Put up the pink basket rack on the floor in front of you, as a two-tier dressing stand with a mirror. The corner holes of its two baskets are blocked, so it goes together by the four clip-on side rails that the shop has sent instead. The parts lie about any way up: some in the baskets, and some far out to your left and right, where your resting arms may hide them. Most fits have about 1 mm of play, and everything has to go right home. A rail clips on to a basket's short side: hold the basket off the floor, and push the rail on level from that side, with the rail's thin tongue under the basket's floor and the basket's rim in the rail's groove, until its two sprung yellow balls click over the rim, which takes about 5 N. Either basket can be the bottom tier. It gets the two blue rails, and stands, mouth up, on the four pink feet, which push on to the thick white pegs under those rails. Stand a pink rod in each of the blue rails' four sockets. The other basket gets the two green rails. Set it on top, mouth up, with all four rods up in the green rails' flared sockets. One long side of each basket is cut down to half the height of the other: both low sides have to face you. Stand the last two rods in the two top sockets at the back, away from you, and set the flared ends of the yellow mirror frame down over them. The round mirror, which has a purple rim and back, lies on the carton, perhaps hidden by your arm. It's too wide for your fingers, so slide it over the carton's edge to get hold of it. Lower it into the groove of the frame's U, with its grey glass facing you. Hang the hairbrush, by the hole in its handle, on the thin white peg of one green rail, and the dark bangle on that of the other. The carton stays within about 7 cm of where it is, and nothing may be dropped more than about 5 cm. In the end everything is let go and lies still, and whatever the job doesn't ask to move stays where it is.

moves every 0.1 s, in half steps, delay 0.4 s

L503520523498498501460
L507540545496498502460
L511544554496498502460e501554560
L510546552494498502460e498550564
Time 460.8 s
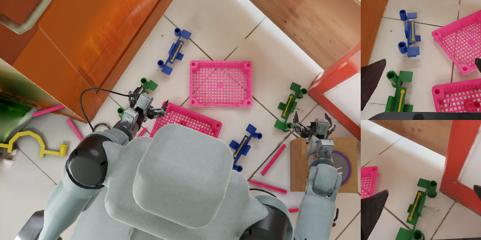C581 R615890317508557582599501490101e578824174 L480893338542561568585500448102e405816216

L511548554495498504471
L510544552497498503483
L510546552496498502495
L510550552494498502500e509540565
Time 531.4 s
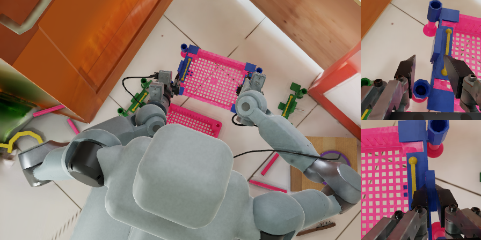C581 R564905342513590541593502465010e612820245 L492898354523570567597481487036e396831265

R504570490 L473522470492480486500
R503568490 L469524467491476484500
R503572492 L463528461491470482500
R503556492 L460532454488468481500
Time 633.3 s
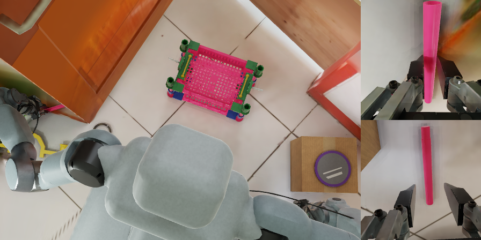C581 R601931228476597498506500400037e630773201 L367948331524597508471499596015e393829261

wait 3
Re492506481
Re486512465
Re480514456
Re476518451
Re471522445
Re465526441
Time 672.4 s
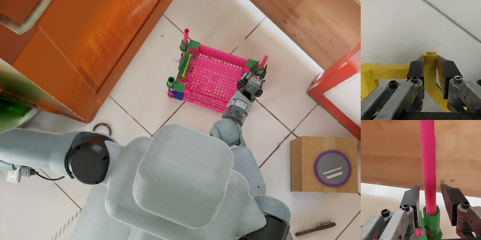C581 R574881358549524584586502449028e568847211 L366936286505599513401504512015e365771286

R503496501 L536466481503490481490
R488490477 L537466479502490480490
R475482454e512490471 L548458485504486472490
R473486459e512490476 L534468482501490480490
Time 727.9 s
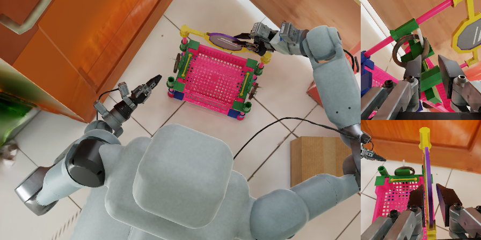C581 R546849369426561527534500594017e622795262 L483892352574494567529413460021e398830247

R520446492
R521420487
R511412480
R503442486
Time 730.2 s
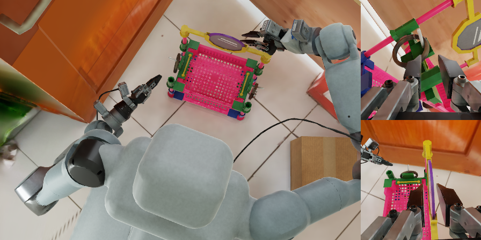C581 R550834365426561527534500594017e626789258 L483892352574494567529413460021e398830247

hold
hold
hold
hold
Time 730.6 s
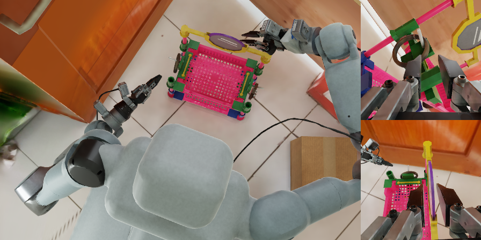C581 R550834365426561527534500594017e626789258 L483892352574494567529413460021e398830247

hold
hold
hold
hold
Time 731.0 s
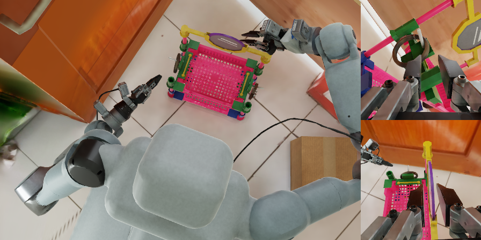C581 R550834365426561527534500594017e626789258 L483892352574494567529413460021e398830247

done
